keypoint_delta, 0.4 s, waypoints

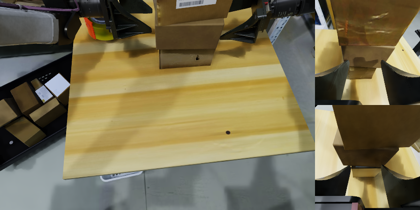R 149 394 413, -97 23 4, 0 -20 98, 69. L -35 375 414, 100 0 -2, -2 -10 -99, 69. Camera 528, -2 90 44, 100 3 0

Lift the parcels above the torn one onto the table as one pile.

R478481494498485493495488494 L528481498496502498501493489
